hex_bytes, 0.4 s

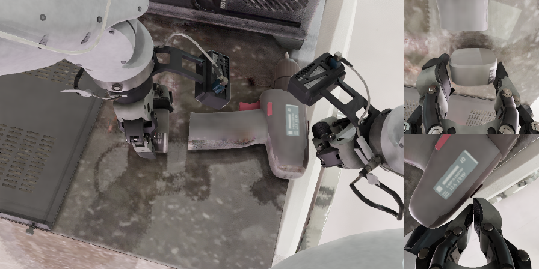R 215 707 386, -35 84 42, 76 0 65, 0. L -21 700 390, 20 98 -1, 0 -1 -100, 58. Camera 734, 6 87 48, 100 -7 0

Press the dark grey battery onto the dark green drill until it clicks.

8017FF800800800800FFF82C7CC8587F5801867DCE
